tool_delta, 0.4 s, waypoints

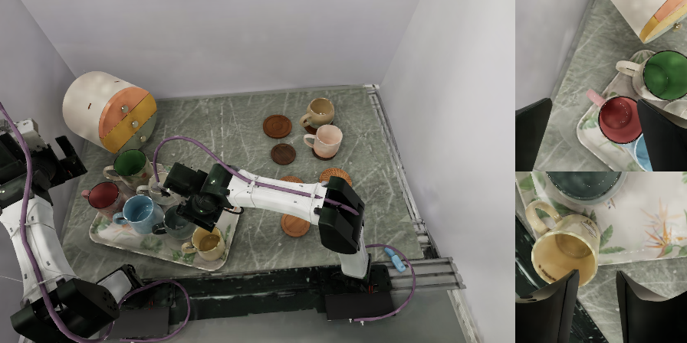R -150 766 297, -38 91 14, 36 0 93, 39. L -522 651 389, -35 59 73, 90 0 43, 91. Camera 909, -2 87 50, 100 2 0

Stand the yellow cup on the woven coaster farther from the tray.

R477497551500500501501 L500500500500500500501
